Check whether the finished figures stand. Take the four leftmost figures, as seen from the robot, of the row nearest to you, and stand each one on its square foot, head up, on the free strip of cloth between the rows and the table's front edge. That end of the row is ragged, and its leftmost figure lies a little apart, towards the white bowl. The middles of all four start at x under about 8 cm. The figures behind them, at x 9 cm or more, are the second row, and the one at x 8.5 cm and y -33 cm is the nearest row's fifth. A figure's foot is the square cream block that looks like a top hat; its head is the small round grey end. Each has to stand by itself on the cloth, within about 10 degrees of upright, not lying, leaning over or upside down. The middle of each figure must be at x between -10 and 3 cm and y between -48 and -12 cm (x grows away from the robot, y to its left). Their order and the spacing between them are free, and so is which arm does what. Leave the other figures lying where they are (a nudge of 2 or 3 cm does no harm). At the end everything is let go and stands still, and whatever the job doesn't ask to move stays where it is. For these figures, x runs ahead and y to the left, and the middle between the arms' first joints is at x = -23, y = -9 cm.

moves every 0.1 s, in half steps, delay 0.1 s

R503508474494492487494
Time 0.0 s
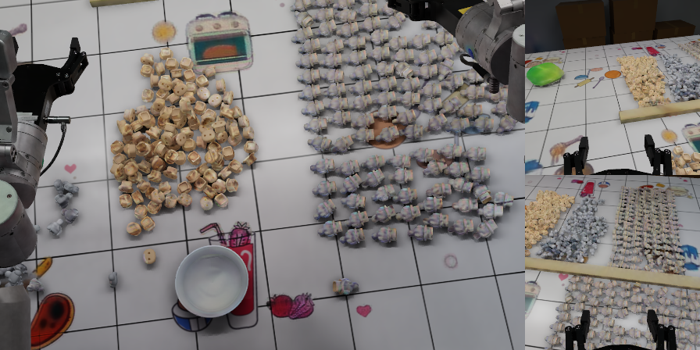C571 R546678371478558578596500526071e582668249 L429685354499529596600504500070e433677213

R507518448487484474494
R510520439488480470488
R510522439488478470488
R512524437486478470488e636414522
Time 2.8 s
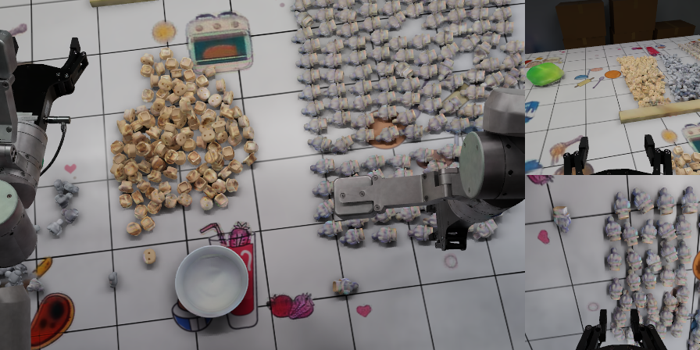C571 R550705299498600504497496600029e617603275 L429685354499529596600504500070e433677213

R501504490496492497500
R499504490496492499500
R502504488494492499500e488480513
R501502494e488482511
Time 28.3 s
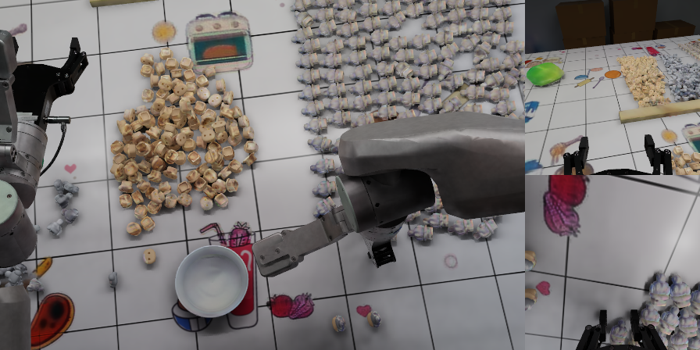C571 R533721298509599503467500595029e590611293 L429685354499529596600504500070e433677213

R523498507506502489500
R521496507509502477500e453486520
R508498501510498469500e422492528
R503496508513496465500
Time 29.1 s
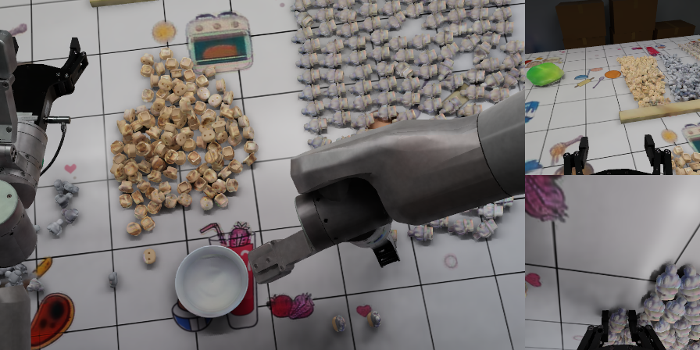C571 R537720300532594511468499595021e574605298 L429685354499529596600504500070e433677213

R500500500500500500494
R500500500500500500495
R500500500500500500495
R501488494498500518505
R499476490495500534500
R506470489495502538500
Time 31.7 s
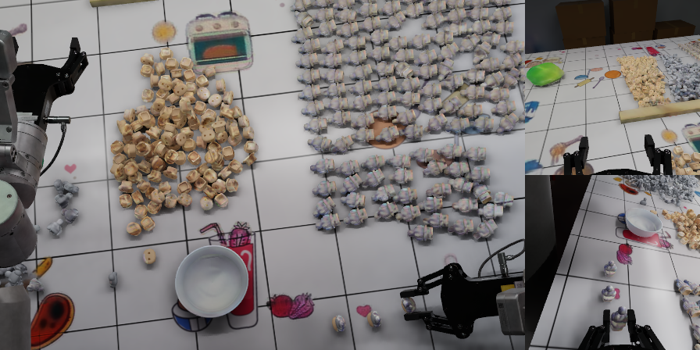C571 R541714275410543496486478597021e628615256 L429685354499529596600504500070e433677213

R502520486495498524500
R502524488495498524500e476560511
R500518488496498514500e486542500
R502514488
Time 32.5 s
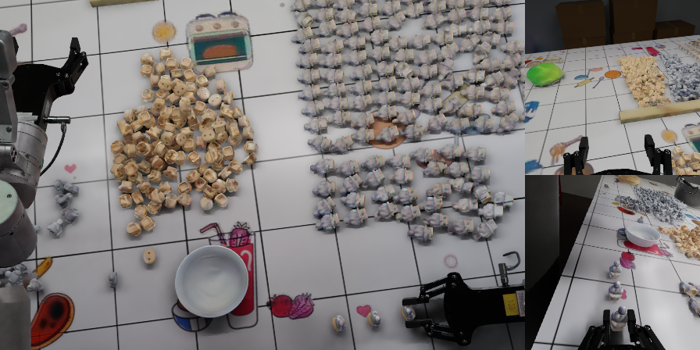C571 R542717273404529494488479597021e624625260 L429685354499529596600504500070e433677213

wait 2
R500500500500500500516
R500500500500500500516
R500500500500500500511
hold
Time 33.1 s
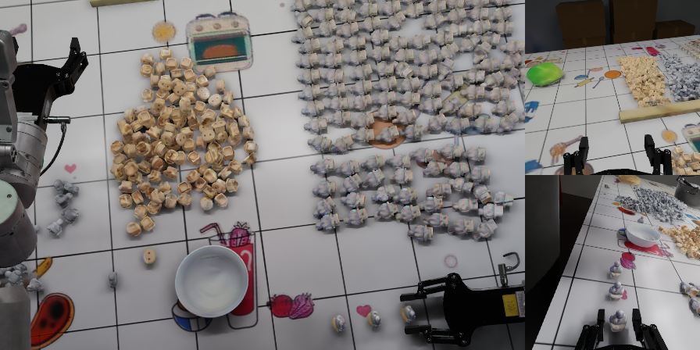C571 R542717273404529494488479597036e624624259 L429685354499529596600504500070e433677213

hold
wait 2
R510486501498502484500
R520472503498506467500
R520458515501508466500
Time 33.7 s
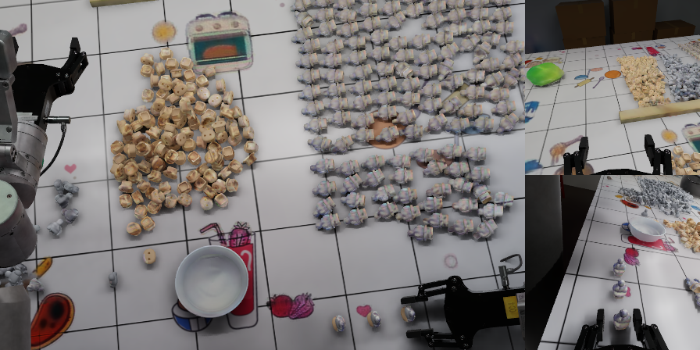C571 R544716272409541495486482597036e627619256 L429685354499529596600504500070e433677213

R517458521501508466500
R511466526503508466494
R504470531503508466494
R499476534503506466494
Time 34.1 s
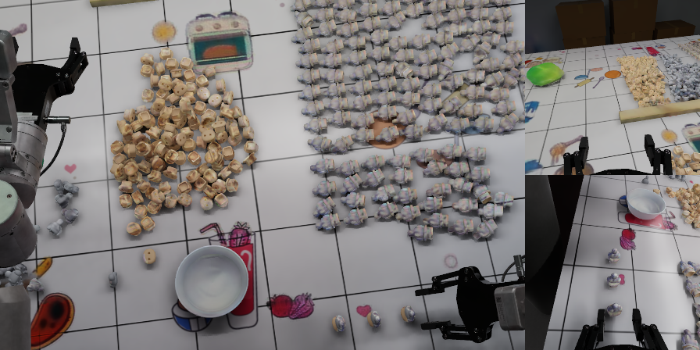C571 R547712275423564498487487598031e633607246 L429685354499529596600504500070e433677213

R495478540503506466500
R490484541501506466500
R486488543501504466500
R482492542501504466500
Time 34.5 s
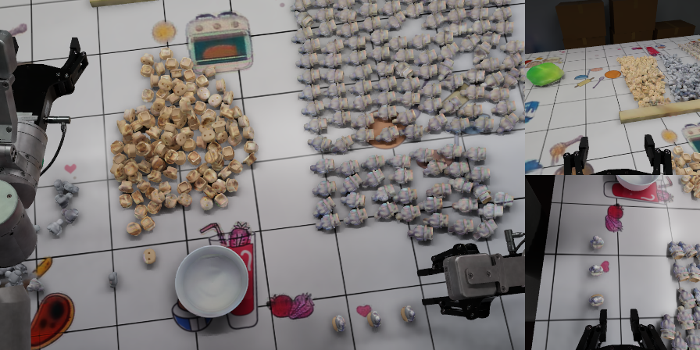C571 R547710282440580500489491599029e633605245 L429685354499529596600504500070e433677213

R480494542501504466500
R481498540501502466500
R479502539501502464500
R477504535501502466500e453526580
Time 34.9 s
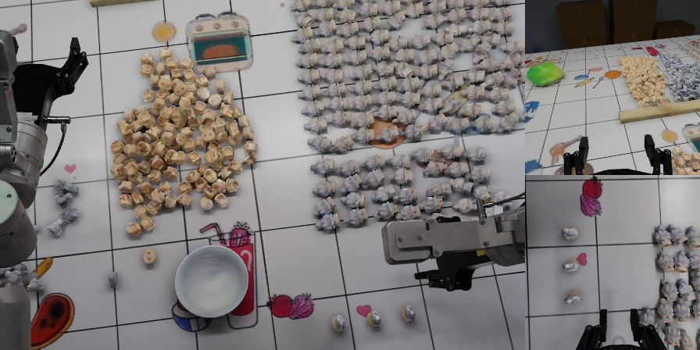C571 R545711291468595501493496600029e627608259 L429685354499529596600504500070e433677213

R480506532502500472500e452528570
R486508516499500480500
R490508511499502480500
R492508513499502480500
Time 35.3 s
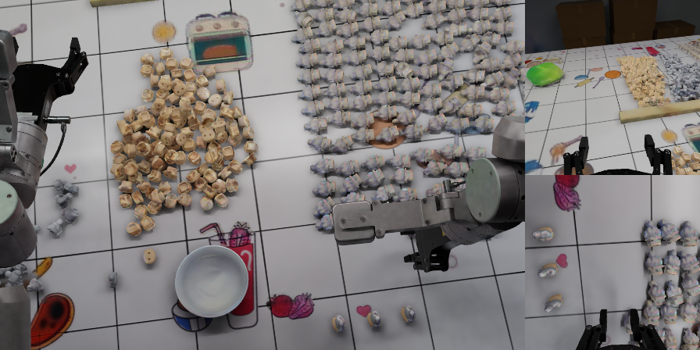C571 R543713295486599502494498600029e619611272 L429685354499529596600504500070e433677213

R490506515501500480500
R492504513500502484500
R493506509500502482500
R497510510499504474500
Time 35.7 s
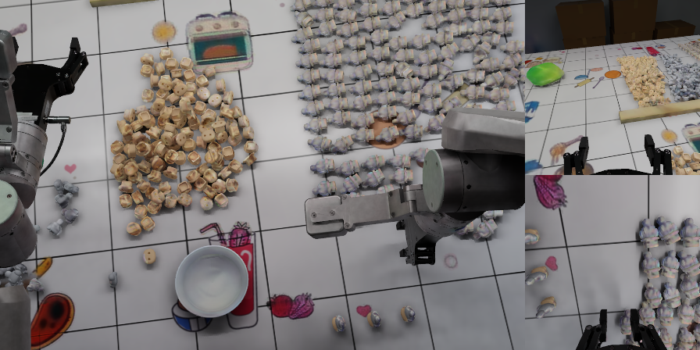C571 R543714298500600501496499600029e611613280 L429685354499529596600504500070e433677213

R493510505499502478500e432484555
R493504505501498490500
R500496514504496497500
R501496508
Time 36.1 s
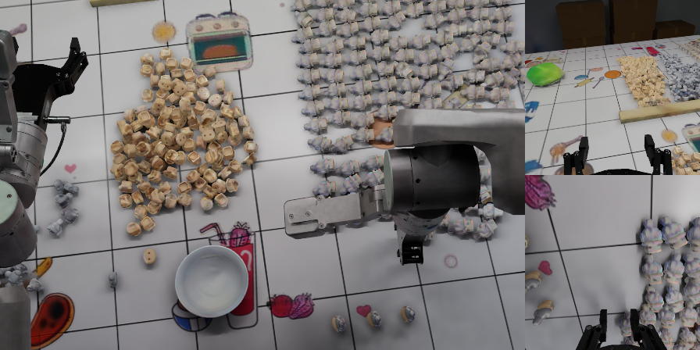C571 R542716298510600500496500600029e603612286 L429685354499529596600504500070e433677213

R501498504
hold
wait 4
R499500496
R499500492500498498500
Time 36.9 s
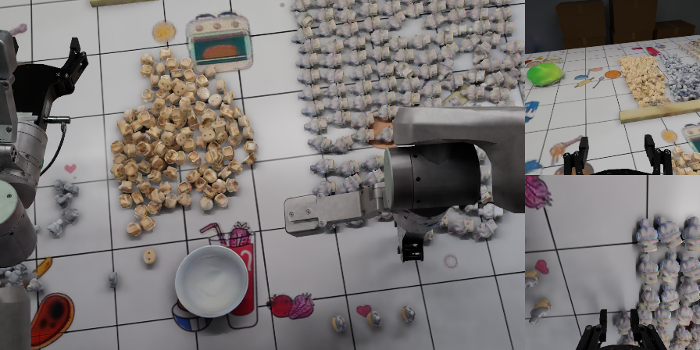C571 R542715298510599501496499600029e603612287 L429685354499529596600504500070e433677213

R499516492
R499534496
R501532496e482498512
R501520494e484486512
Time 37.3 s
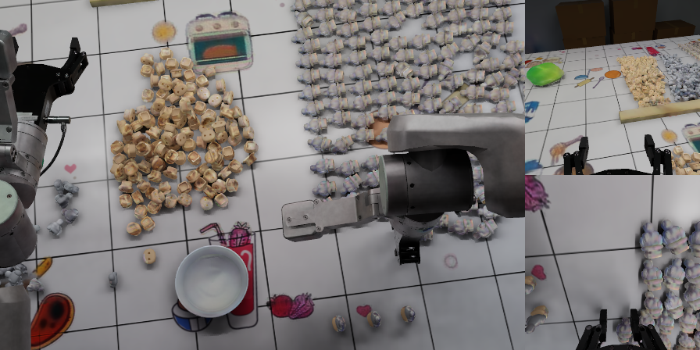C571 R542720297510599500496500600029e601613287 L429685354499529596600504500070e433677213

R505504511
R506500517
R508500517
R508500517e488472511
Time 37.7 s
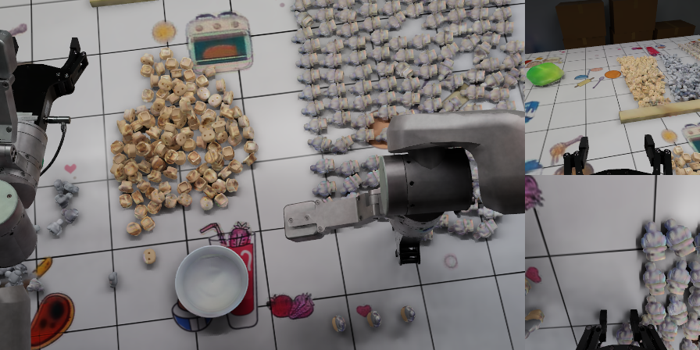C571 R543721299511599501495500600029e599610289 L429685354499529596600504500070e433677213

R513500512e491468509
R518496513
R522498505
R522498501
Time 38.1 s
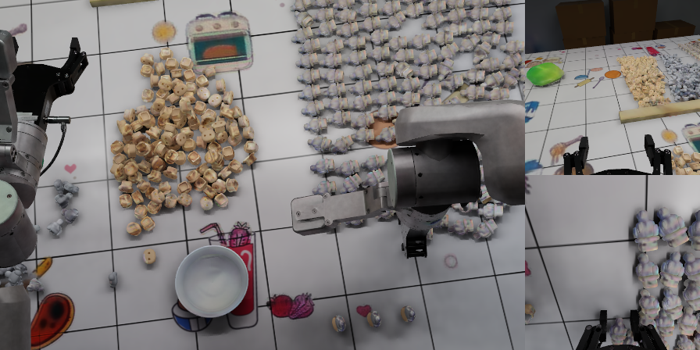C571 R546721300511599501495499600029e598606290 L429685354499529596600504500070e433677213

R522498501500502488500
R522498501501502476500e459492523
R510498501502498470500e431498533
R503496504503496464500
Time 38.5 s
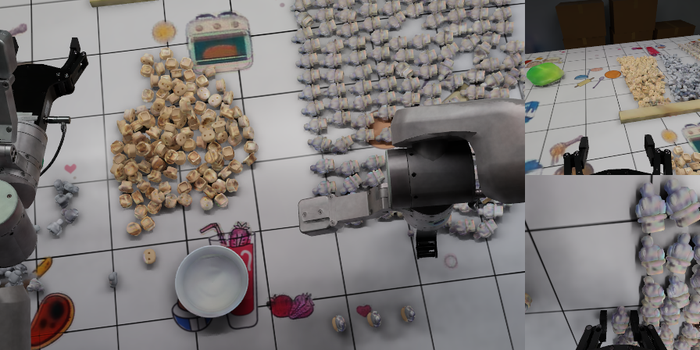C571 R551721300526597501496500600029e593605292 L429685354499529596600504500070e433677213

R496500503501498478494
R495498509503496494494
R501498504502500500489
R502500500500500500492
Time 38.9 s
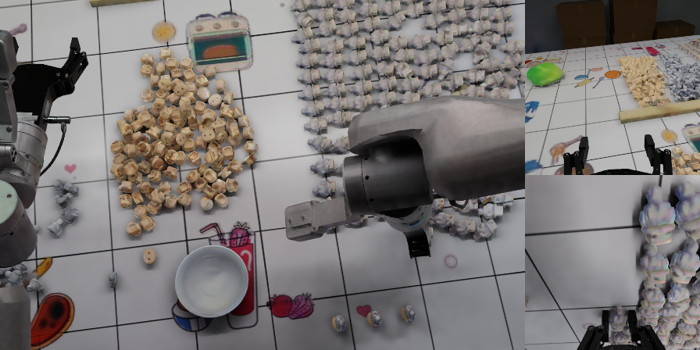C571 R550720301534594502495499600021e583603296 L429685354499529596600504500070e433677213

R500500498500500500495e494496501
R500500500500500500495
R500500500500500500495
R499488496498498516505
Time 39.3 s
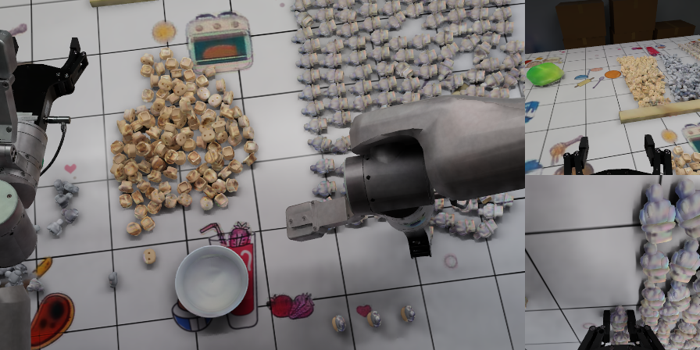C571 R550720301534594502495499600021e586601295 L429685354499529596600504500070e433677213

R499476490497498534500
R508470487499500538500
R510472483499500538500
R509476477497500540500
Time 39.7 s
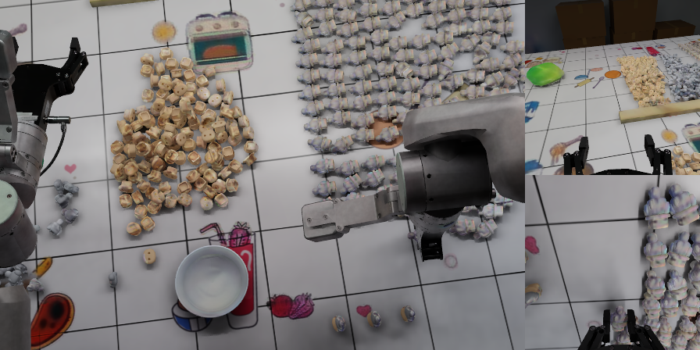C571 R549716298508600501492499600021e600596288 L429685354499529596600504500070e433677213

R509480475497502540500e612504418
R510484473497502538500e612522404
R509490465495504540500
R509494463494502542500
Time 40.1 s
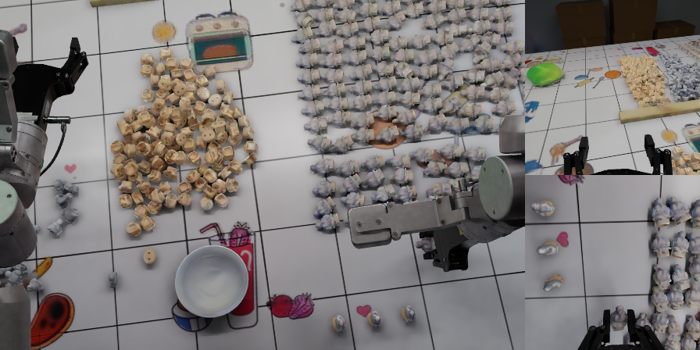C571 R550713293479598499490499599021e619596272 L429685354499529596600504500070e433677213

R511494465497502540500
R510498467497502540500e558534397
R510500469497502540500e547538405
R515508464495504540500
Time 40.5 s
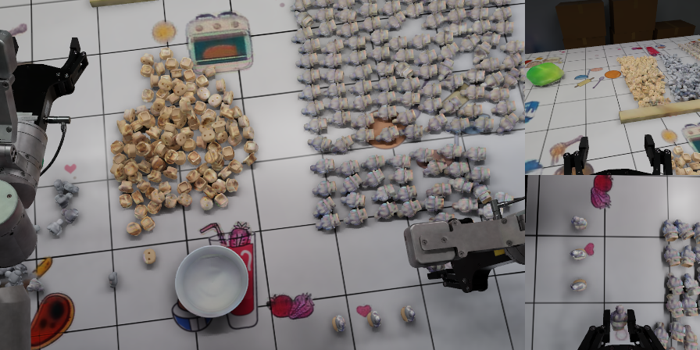C571 R550711287451587497487496599021e630600255 L429685354499529596600504500070e433677213

R513512461493502539500
R513514465493502537500
R512516467495502538500e501522492
R512518469495500538500e497530508
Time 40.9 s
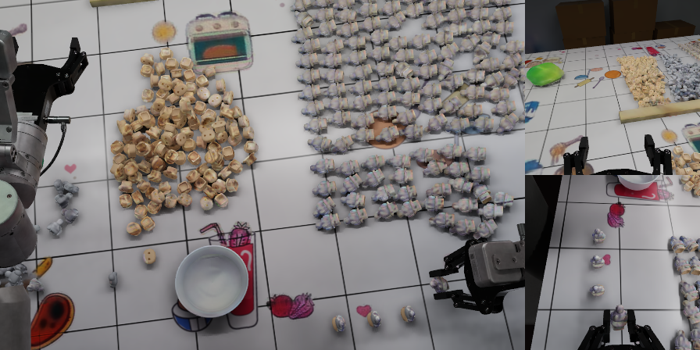C571 R551711281427569495487494599021e632604249 L429685354499529596600504500070e433677213

R513524465493500535500
R507520475493500519500
R504518482494500517500
R497510490497500526500
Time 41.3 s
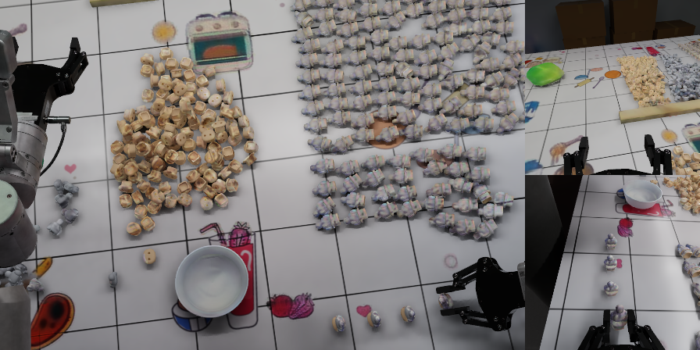C571 R552714277415552493488494599021e630610253 L429685354499529596600504500070e433677213

R504520486497500524500e483550520
R502520488497498524500e482556516
R500520486495500526500
R498520488495500526500
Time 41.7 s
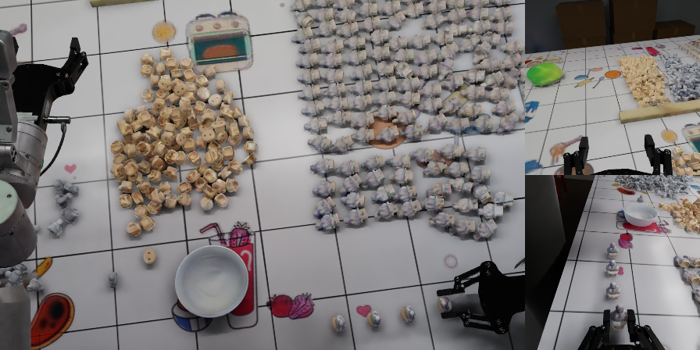C571 R553716275407536491488492599021e627618257 L429685354499529596600504500070e433677213

R497516492496498516500
R499512494
Re503506490
Re506504489
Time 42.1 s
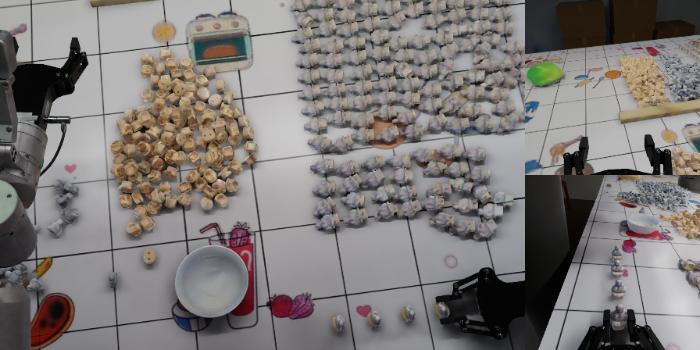C571 R553718274405529488486493599021e624624260 L429685354499529596600504500070e433677213

hold
hold
hold
hold
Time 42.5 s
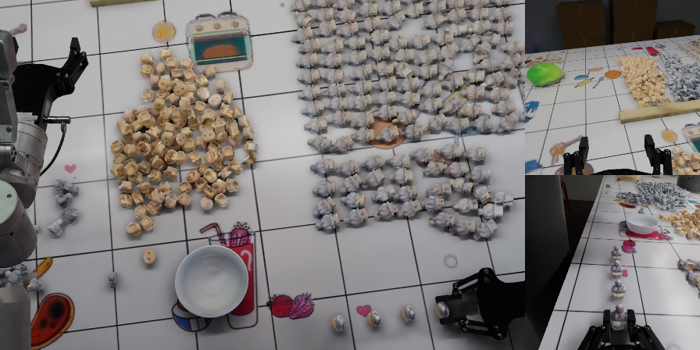C571 R553718274405529490487493599021e624625259 L429685354499529596600504500070e433677213

hold
hold
hold
R500500500500502500516
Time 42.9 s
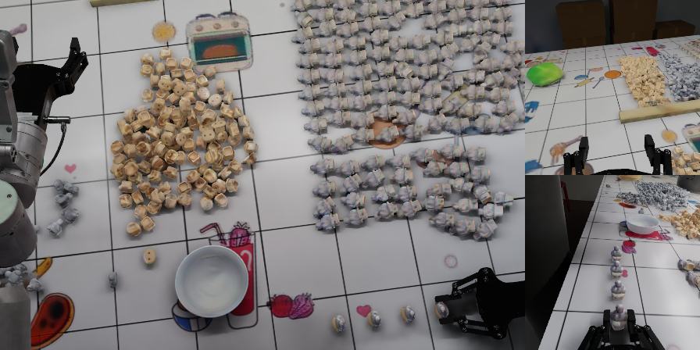C571 R553718274405529490487493599021e624625259 L429685354499529596600504500070e433677213

R500500500500502500516
R500498498500500500512
hold
hold
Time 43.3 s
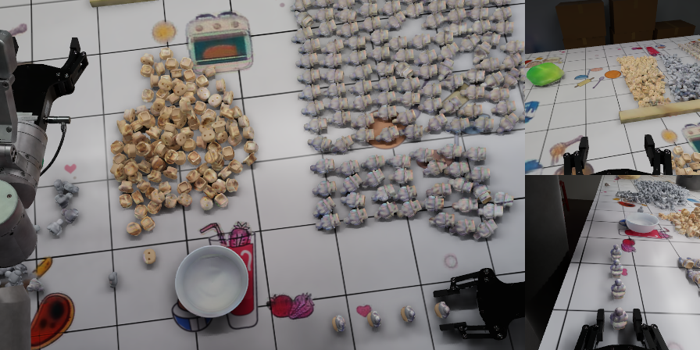C571 R553718274405529490488494599036e625624258 L429685354499529596600504500070e433677213

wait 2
R518476504
R535456507
R545440510
R543432510
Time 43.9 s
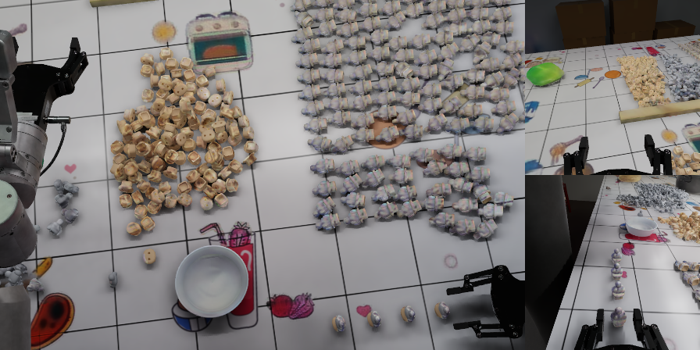C571 R558710274405529489487494599036e627620256 L429685354499529596600504500070e433677213

R525458509e521472466
R509488507e509494481
R501502496
R501502494
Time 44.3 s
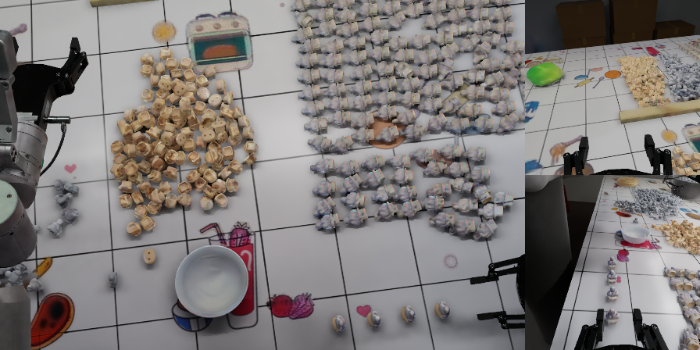C571 R561705276405529490488493599036e630615251 L429685354499529596600504500070e433677213

R503502496
R500502498
R500502498
hold
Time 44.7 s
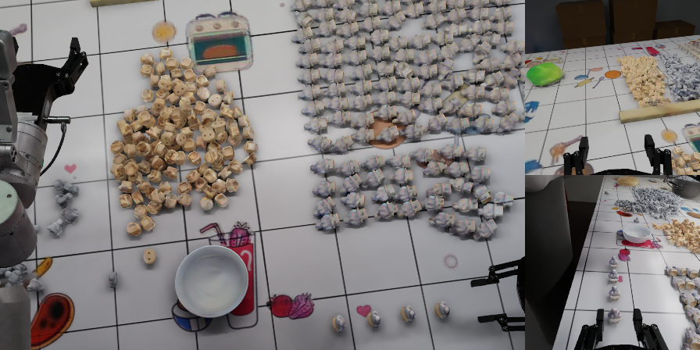C571 R561705276405529490488493599036e630615251 L429685354499529596600504500070e433677213

hold
hold
hold
hold
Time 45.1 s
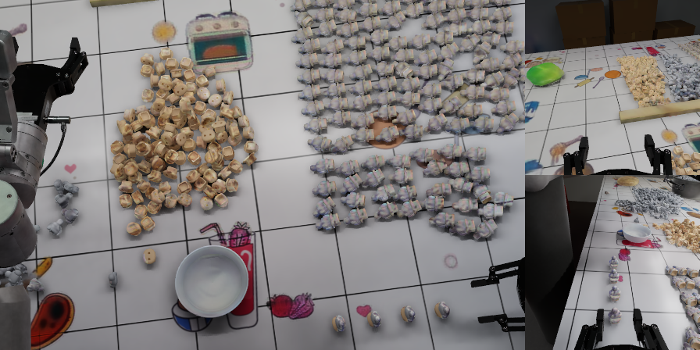C571 R562705276405529490488493599036e630615251 L429685354499529596600504500070e433677213

hold
hold
hold
hold
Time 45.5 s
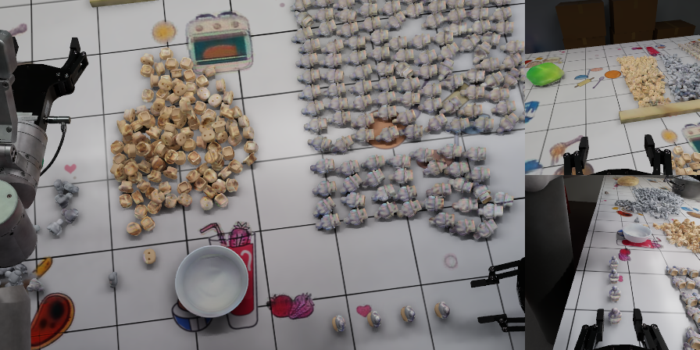C571 R561705276405529490488493599036e630615251 L429685354499529596600504500070e433677213

done
